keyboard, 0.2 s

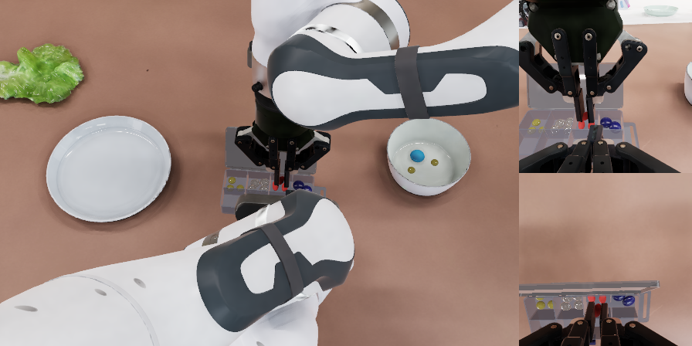R 16 815 484, -2 98 -18, 99 0 -11, 10. L 27 822 449, 8 50 86, 100 0 -10, 1. Camera 854, -2 86 52, 100 2 0

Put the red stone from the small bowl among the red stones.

R> x7 L> x1
